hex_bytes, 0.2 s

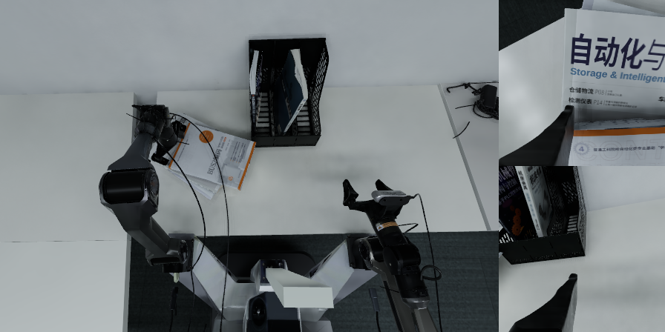R 325 735 203, -13 38 92, 98 20 5, 100. L -278 816 356, -10 99 -2, 37 5 93, 101. Camera 901, -1 94 34, 100 2 0

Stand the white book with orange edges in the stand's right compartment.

8D559F8FEA05740A541788AE74873B7E08087E8000
